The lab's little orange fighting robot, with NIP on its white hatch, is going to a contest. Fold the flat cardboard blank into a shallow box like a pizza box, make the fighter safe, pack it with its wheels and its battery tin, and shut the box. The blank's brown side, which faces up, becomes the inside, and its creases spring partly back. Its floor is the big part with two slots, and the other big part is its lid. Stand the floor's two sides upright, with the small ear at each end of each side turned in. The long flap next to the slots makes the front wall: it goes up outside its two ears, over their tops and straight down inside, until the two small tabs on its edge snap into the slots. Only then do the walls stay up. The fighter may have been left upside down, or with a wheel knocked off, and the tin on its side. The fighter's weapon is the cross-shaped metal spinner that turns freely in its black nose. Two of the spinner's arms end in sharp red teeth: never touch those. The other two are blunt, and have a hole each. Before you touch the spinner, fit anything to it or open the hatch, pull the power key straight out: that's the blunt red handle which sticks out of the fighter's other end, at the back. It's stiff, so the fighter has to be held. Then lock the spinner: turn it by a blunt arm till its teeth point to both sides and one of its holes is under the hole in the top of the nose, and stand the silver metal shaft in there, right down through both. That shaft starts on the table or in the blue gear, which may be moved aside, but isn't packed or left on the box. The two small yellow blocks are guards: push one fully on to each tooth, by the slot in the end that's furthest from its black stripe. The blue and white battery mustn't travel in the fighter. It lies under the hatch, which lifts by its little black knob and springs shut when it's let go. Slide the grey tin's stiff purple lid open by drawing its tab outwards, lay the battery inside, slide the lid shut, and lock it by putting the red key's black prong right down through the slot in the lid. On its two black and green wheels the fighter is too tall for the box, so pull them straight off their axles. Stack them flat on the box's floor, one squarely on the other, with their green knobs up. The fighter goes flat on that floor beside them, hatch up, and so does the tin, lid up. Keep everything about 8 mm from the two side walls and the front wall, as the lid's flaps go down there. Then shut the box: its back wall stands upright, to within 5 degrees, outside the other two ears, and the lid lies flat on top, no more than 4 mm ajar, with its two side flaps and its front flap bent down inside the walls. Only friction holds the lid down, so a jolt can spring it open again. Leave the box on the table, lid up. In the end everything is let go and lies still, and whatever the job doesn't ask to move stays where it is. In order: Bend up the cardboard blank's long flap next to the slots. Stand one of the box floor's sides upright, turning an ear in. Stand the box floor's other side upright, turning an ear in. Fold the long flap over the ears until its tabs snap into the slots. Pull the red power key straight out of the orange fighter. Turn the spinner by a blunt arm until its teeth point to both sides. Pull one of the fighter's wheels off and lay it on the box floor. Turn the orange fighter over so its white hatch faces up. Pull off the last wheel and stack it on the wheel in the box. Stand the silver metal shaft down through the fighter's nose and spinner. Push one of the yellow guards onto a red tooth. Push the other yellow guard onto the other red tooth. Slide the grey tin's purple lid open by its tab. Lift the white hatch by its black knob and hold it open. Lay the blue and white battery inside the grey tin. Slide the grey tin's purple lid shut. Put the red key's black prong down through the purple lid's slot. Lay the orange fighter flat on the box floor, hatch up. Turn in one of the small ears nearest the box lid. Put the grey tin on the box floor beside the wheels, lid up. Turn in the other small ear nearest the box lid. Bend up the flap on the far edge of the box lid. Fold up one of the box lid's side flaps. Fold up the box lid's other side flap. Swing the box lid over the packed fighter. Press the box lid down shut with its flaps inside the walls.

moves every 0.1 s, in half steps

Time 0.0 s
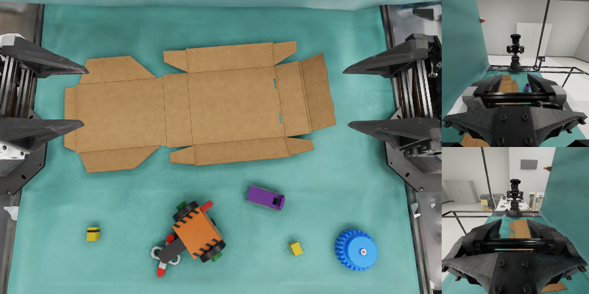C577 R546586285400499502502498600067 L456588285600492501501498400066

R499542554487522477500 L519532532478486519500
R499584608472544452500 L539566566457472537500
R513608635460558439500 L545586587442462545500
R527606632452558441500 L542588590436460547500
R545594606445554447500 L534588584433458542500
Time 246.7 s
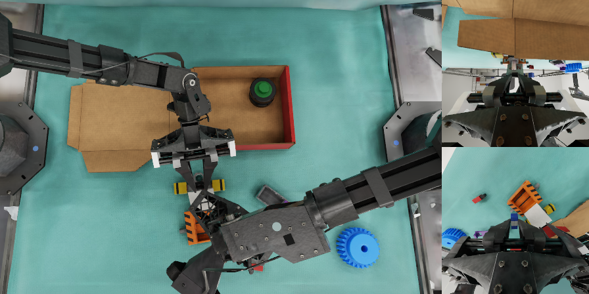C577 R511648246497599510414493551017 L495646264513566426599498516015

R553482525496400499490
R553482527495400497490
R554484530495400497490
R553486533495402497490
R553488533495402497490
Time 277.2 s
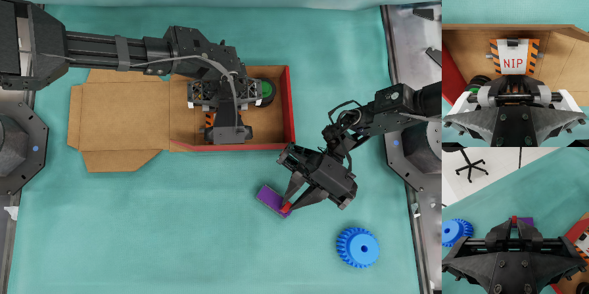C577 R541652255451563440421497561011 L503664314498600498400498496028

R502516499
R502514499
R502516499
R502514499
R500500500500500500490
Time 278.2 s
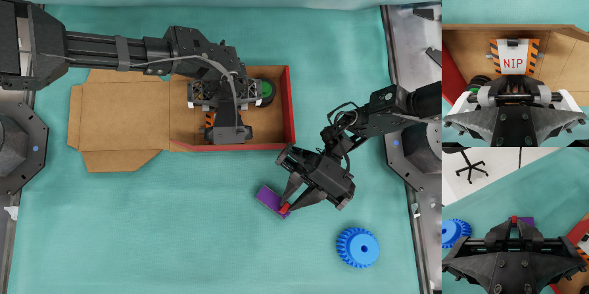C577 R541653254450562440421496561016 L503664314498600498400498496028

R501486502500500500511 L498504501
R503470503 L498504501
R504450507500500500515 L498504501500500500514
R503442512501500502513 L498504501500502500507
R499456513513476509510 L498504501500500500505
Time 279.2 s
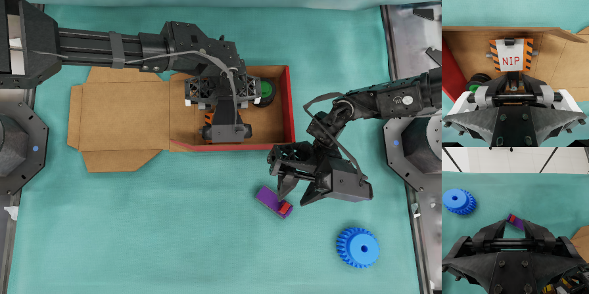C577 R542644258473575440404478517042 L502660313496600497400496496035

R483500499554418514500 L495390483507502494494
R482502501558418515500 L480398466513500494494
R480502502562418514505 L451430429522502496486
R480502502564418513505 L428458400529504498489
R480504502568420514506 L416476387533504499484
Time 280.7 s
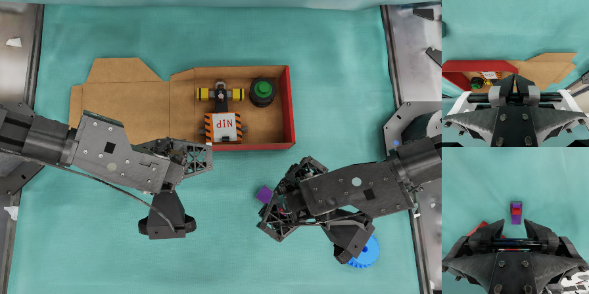C577 R537649260497600499442497419051 L478642282497596528400498496000

R493498498
R496498499
hold
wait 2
R496522499 L500524506
R491542496500504500500 L499548513
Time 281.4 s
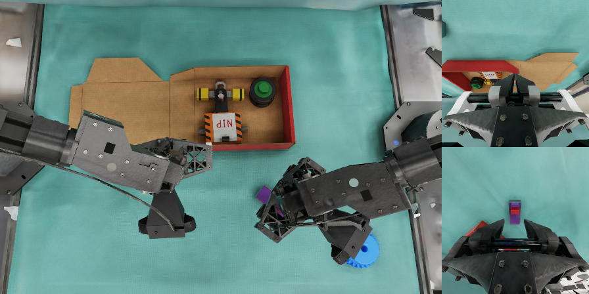C577 R536650260496600499442497419051 L478643282498596528400499496000

R493552496 L501564516
R498554499 L499572517
R502550501 L502552530
R509550502 L504532545
R509534504 L508516550
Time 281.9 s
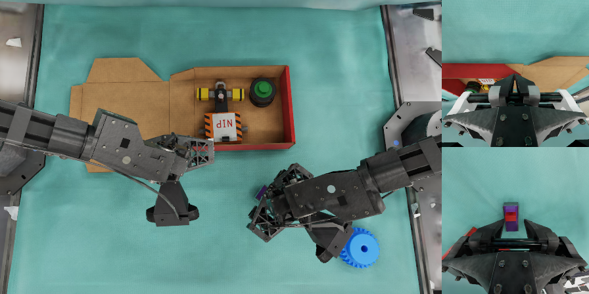C577 R533660259495600499440496420051 L480653288499596528400500496000

R512520505 L511512547
R511508503 L517510537
R511506503 L524506533
R511506503501500498473 L529506527
R509504504499500498473 L527504521
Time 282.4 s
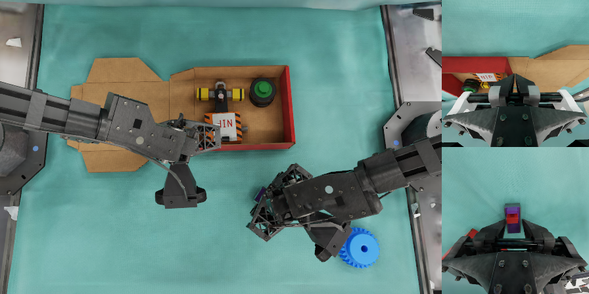C577 R534662259495600499440496420039 L483654294498596528400499496000

R507504502499500498483 L518504514
R506502500499500498489 L511504509
R506502500500500500489 L503484503
R506502500500500500489 L498470501
R506502500 L498460499
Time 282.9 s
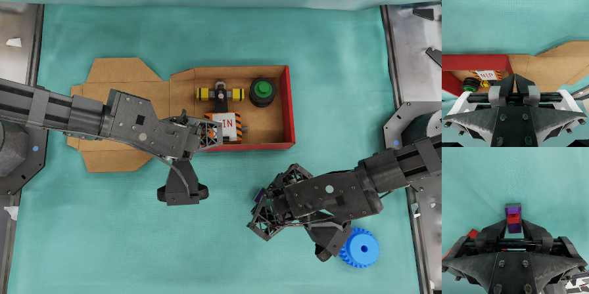C577 R534662259495600498440496420036 L483653296496596529400497495000

R507504502 L503466497
R506502500 L505472496
R507502502 L503474495
R507502502 L505472495
R507502502 L504474493
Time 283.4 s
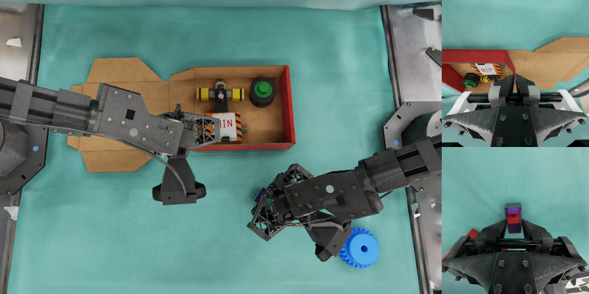C577 R534662259494600498440495420036 L481647296496596529400498494000

R506502500 L504474493
R506502500 L504474491
R507504502 L504474493
R506502500 L506480492
R506502500 L509488493
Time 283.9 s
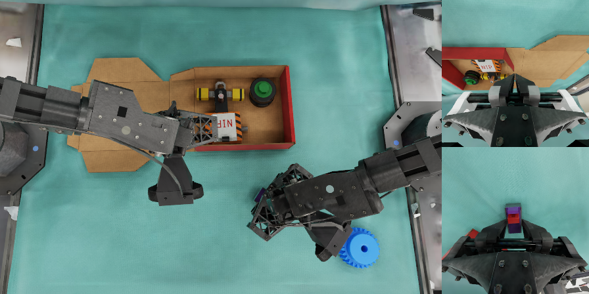C577 R534662259494600498440495420036 L480644295496596529400498494000

R507504502 L509492493
R507504502 L510492493
R507504502 L510492493
R506502500 L509492495
R506502500 L507496496
R506502500 L503496497
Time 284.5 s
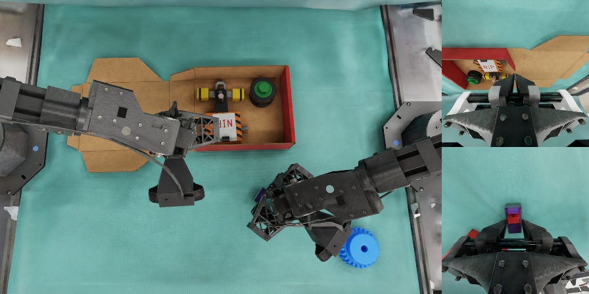C577 R534662259494600498440495420036 L481643295497596528400498495000

R506502500
R506502500
R506502500
R506502500
R506462500 L498492515495462495500
R506422500 L497484532491426490500
R502398508 L491488550488396487500
R489388512499502504490 L489496563486382487500
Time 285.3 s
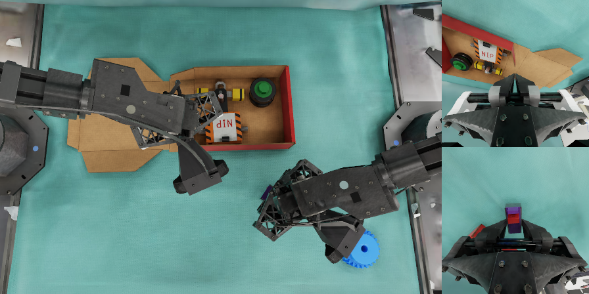C577 R536652260498600500440498420036 L480640298493598521412504453000

R484418540499522504490 L489502563486376487500
R481444566499542504490 L488506562487376491500
R479468589499554504490 L488508560488376495500
R482480599499556504490 L490508559488376495500
R483486602499556504490 L490508559487376499500
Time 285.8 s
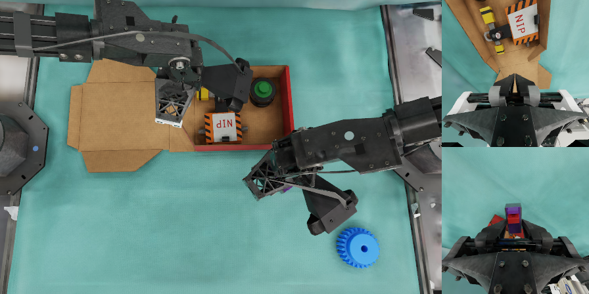C577 R534645273497600500419498441036 L479640307490599504480502402000

R487490601499556504490 L490508559487378499500
R489492601499556504490 L490508559487378504500
R489492601501556504490 L490508561487378506500
R489494601501556502490 L490508559486378508500
R487494601501556502490 L490508559484378511500
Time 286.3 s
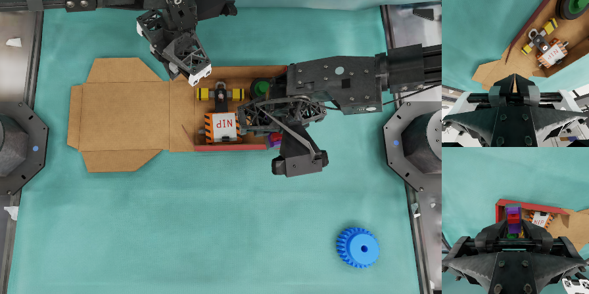C577 R533645297497600502401498485036 L479639319495599485575494434000

R486492566501536502490 L490508559482380511500
R488492530501516502490 L490508559481382514500
R488492503 L491518548482408511500
R489492497 L492530538486432510500
R489492497 L495528520491464507500
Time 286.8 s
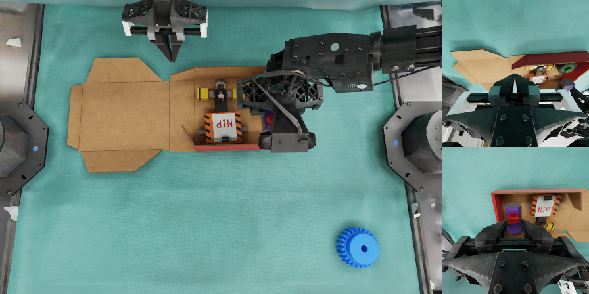C577 R532645303498600502400498497036 L479640330503596473600496497000

R489492497 L496518509495484504500
R493494496 L497512503499494502500
R496496495 L495510504
R497498497 L493510504
L492510502
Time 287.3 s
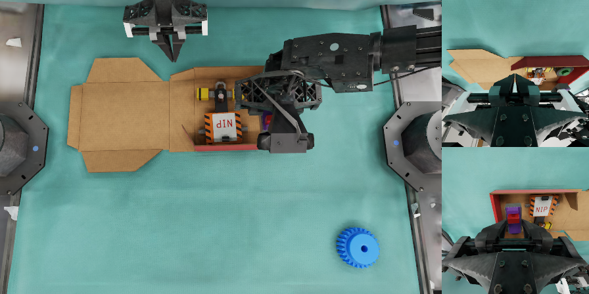C577 R531644303497600503400497497036 L480641331504596472600497503000

L494510502
L494508502
L494508502
L494506502
L498502499
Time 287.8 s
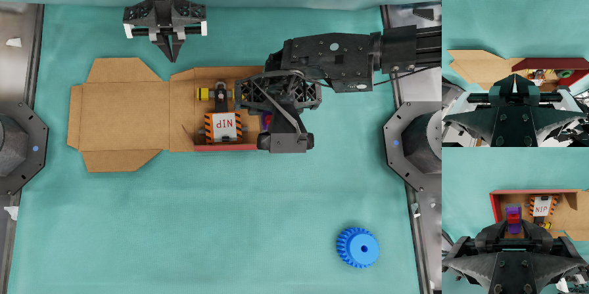C577 R531644303497600503400497497036 L479643331504596472600498504000

hold
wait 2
R502516493500504500490 L497522505
R503534489500508500490 L497546511
R507556488500506500490 L498562507
R512568490 L499562498
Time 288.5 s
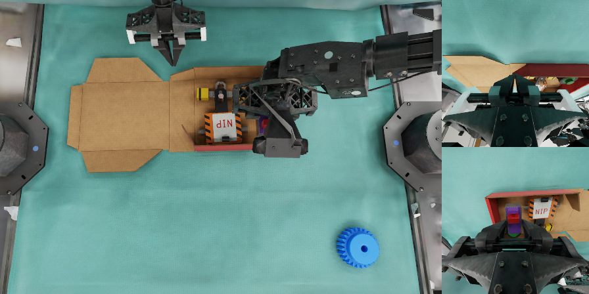C577 R530649301495600503400495500036 L479650332503596472600498505000

R511570495 L506540477
R512570497 L513518459
R512552497 L522504452
R512538497 L526500451
R512528497 L528496461
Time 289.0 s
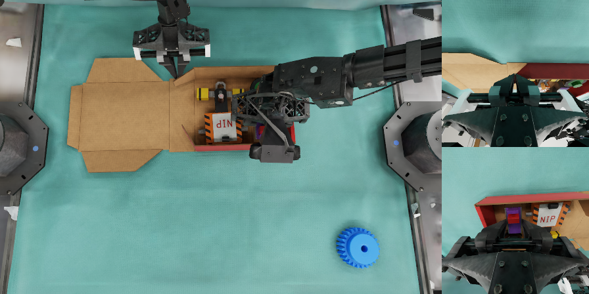C577 R530659301495600503400495501036 L481655326503596472600499505000

R512524497 L528496467
R513518496 L530494475
R513512496 L532494481
R513510496 L526494489
R513510496 L518494491
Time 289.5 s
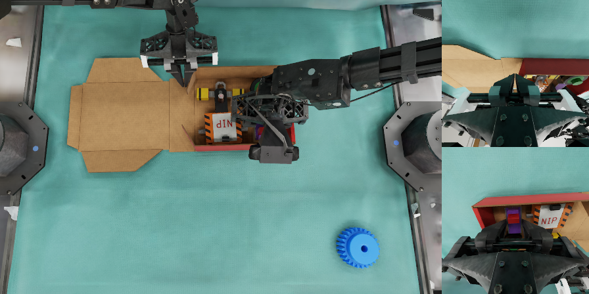C577 R530661301495600503400495501036 L484655323503596472600499505000

R513510496 L510476497
R512508497 L503462497
R512508497 L500454500
R510506497 L505456503502500493500
R508506498 L506460507502500493500
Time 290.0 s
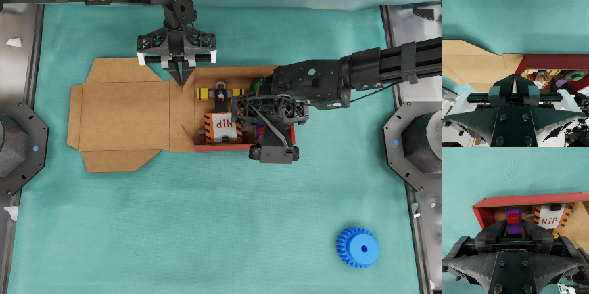C577 R530661301495600503400495501036 L483651322502596471600500505000

R507506496 L504462507
R508506498 L502462508
R508506498 L504462507
R508506498 L505464509
R508506498 L505464509
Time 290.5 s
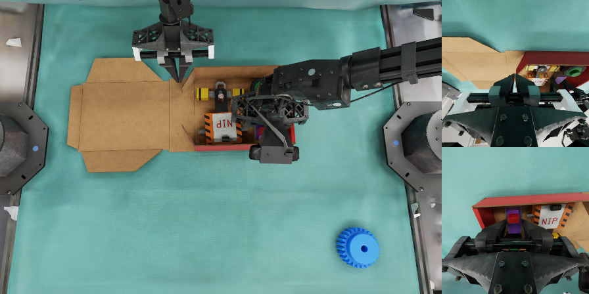C577 R530661301495600503400495501036 L482647322502595470600500505000

R507506496 L505464509
R508506498 L506470507
R510506497 L508474508
R510506497 L508478508
R508506498 L508480508
R510506497 L510482506
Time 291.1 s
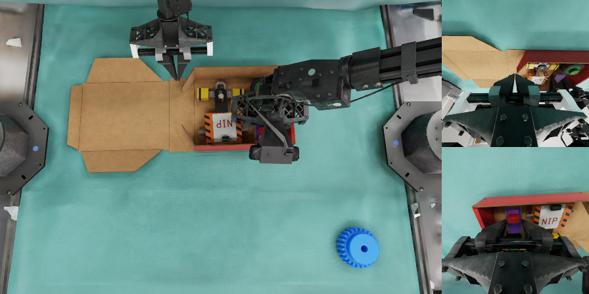C577 R530661301495600503400495501036 L482645322502595470600499505000

R510506497 L510482506
R510506497 L507486504
R510506497 L503490503
R510506497 L502494501
R510506497
